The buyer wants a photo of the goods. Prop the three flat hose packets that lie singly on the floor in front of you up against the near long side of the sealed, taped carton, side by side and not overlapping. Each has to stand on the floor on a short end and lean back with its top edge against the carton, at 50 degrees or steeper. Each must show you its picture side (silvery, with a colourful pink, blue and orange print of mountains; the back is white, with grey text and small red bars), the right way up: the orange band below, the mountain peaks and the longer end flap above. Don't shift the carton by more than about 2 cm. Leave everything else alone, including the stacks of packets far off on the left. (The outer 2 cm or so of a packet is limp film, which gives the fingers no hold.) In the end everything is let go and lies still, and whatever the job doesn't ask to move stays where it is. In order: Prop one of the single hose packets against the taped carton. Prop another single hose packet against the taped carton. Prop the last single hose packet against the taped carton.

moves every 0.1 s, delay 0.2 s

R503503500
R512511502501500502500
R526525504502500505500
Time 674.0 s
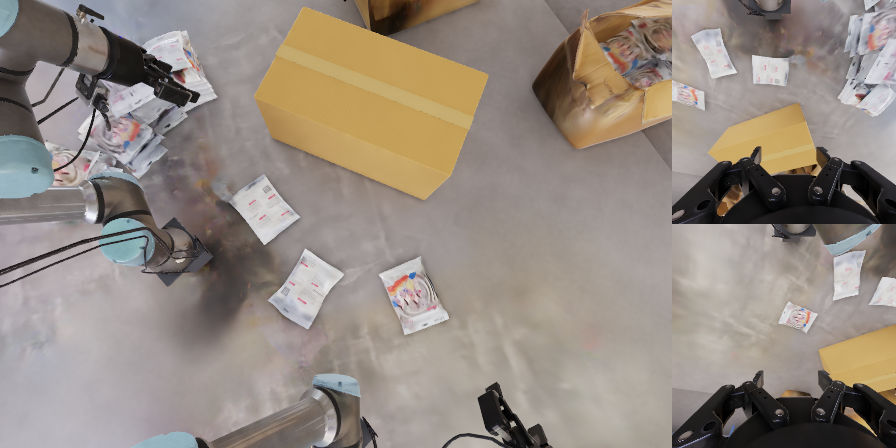C578 R574641202532588536429497571088 L421640355534588533430500572087

R542543507504501509500
R557563509505501512500
R567584511507502515500
R573606512508502518500
R556588510507502515500
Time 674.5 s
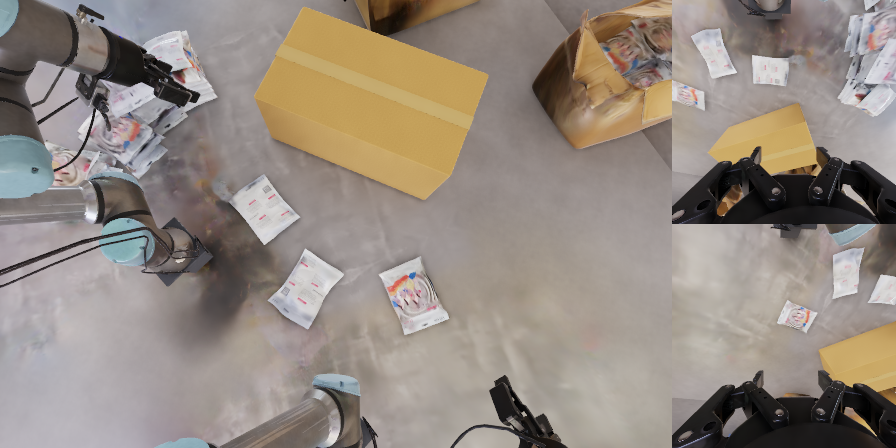C578 R583650203526589538430490571088 L421640355534588533430500572087

R553603511507502517500
R547619512508503519500
R535598510507502515500
R530616511508503517500
R520631512509504519500
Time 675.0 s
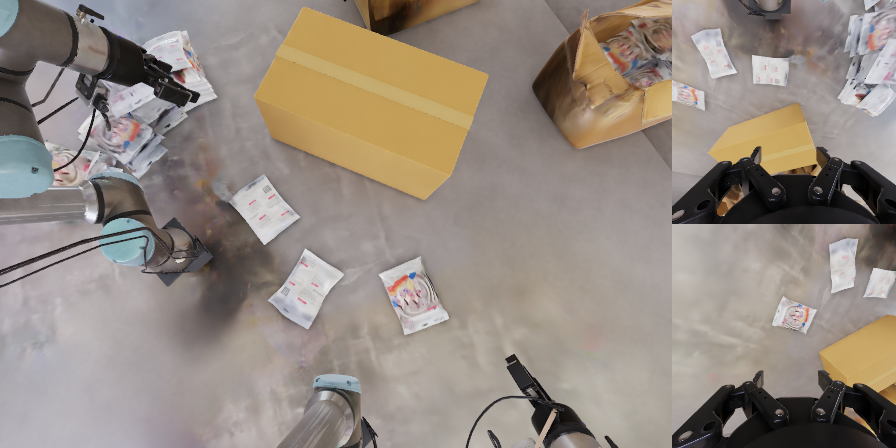C578 R602680206511589544435473571088 L421640355534588533430500572087

R513607510507503516500
R502622511508504518500
R490630513508504520500
R488605510507504516500
R477613511507504518500
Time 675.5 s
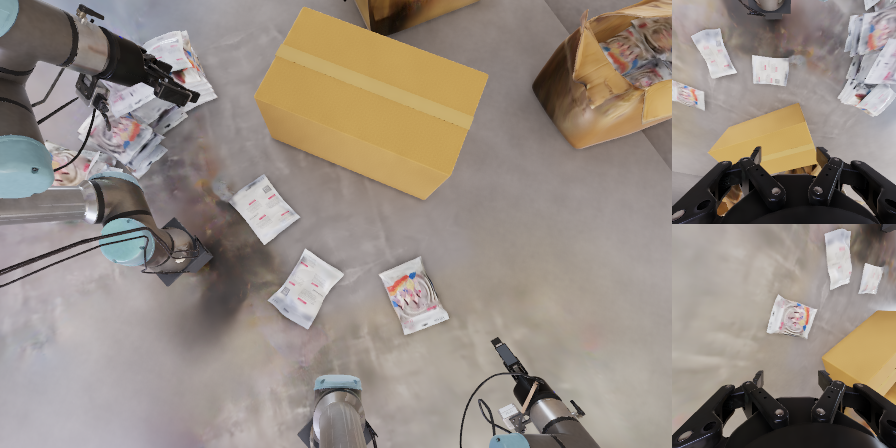C578 R608715210497586551443456570088 L421640355534588533430500572087

R465614512508505519500
R454618513508506520500
R460591511507505516500
R454585511506505516500
R452575511506504515500
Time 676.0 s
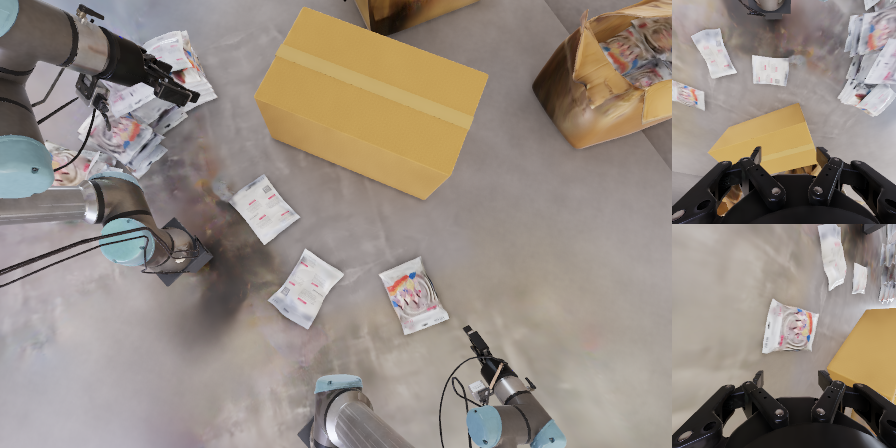C578 R601749213484580558456441568088 L421640355534588533430500572087

R451569510505504514500
R454559509505504512500
R463544507504503509500
R475528505502502506500
R485516503501501504500
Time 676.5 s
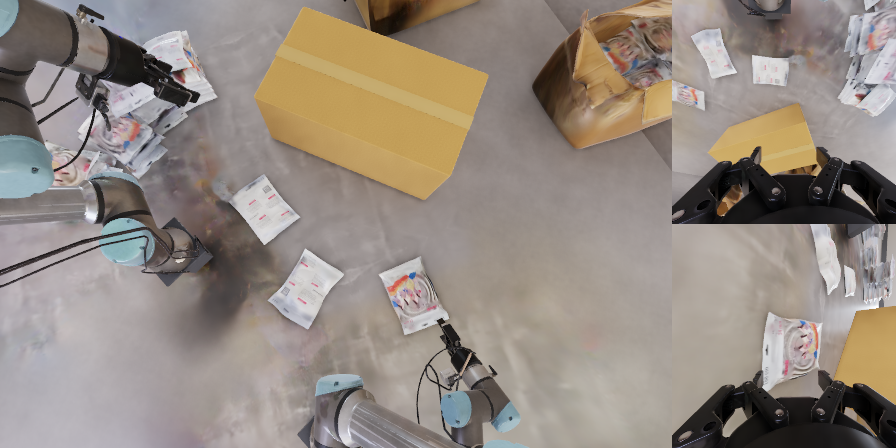C578 R587772216475573563469432566088 L421640355534588533430500572087

R492508502
R496504501
R498502501
hold
hold
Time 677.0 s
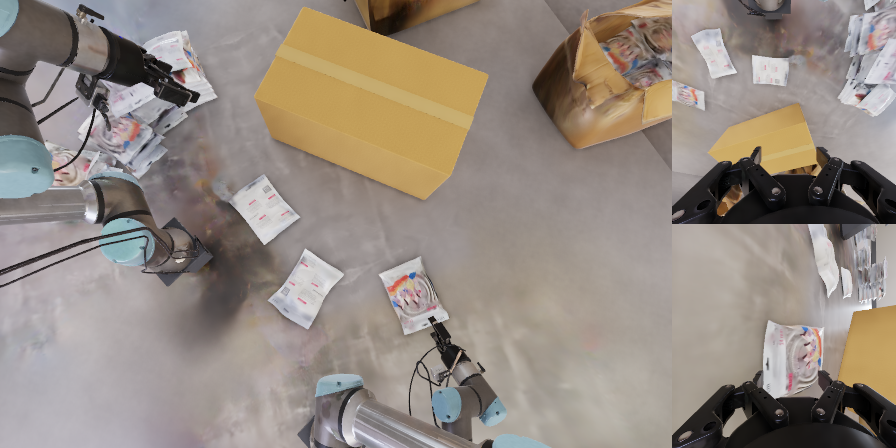C578 R582777217473571565473430566088 L421640355534588533430500572087

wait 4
R501504497504500501472
R501509493507500502472
R502514490511500504472
R502516489512500504490
R501516493512500505487
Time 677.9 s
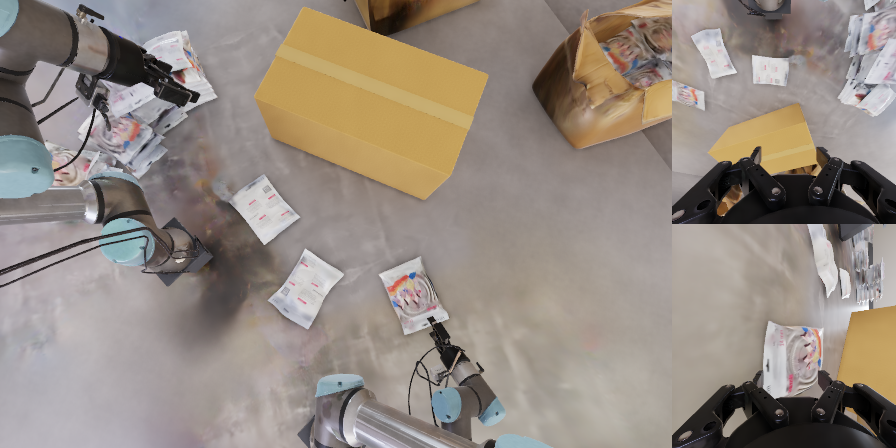C578 R582778217472569566473428564081 L421640355534588533430500572087

R500515497512500505500
R498511503509500504500
R497507506506500503500
R496504510503500501500
R495502512
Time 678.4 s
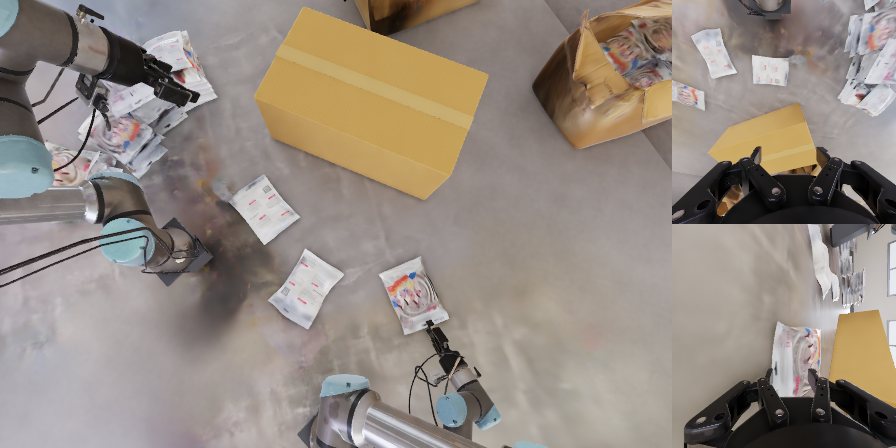C578 R582783216468559574477419554060 L421640355534588533430500572087

R494501514
R494501514
R493500513
R494500512
R495499510502500501500
